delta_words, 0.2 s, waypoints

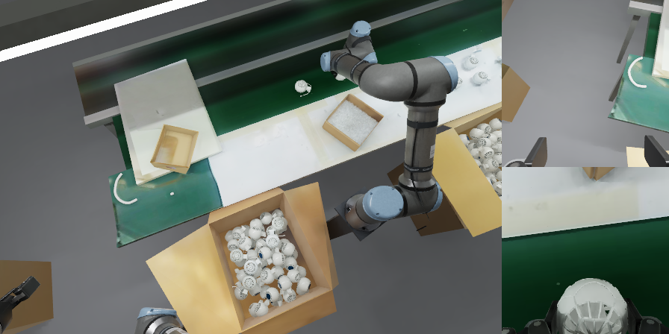R 454 1333 931, 1 100 0, -97 0 -26, 61. L -589 834 -52, -28 87 40, 81 -1 59, 87. Camera 1379, 0 95 31, 100 0 0

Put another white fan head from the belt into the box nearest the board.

R left 1 up 28 tipaway 0 close 41 L open 1
